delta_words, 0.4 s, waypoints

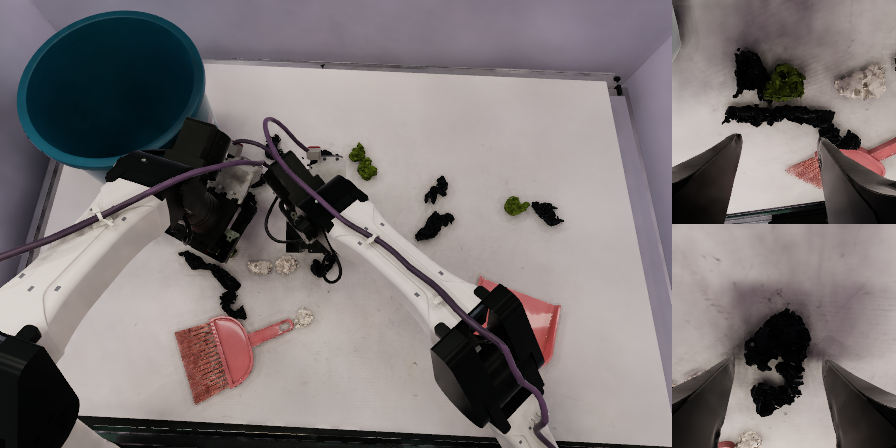R -17 742 226, 0 95 30, 100 0 -1, 69. L -205 689 207, 4 99 13, 89 3 -45, 60. Camera 763, 0 94 34, 100 -1 0

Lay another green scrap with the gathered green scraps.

R left 1 up 33 near 1 tipaway 0 open 1 L open 1
